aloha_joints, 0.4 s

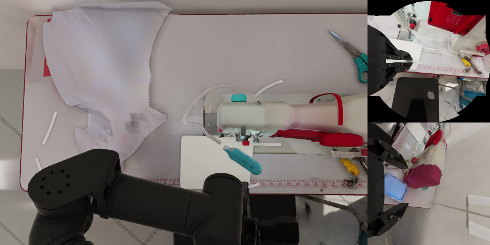R joints 50 -15 -60 -138 -24 38 57, 262 -441 204, 74 32 -59, 38 -92 -2, 108. L joints -60 43 -99 -145 95 71 66, 186 58 81, 31 -27 -91, -95 -12 -29, 9. Camera 301 194 850, 7 3 -100, 1 -100 -3
[-1.051, 0.756, -1.723, -2.536, 1.660, 1.238, 1.149, 0.08, 0.881, -0.256, -1.039, -2.415, -0.421, 0.662, 0.995, 1.00]

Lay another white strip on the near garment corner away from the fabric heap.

[-1.101, 0.573, -1.814, -2.421, 1.846, 1.182, 1.369, 0.00, 0.881, -0.256, -1.039, -2.415, -0.421, 0.662, 0.995, 1.00]
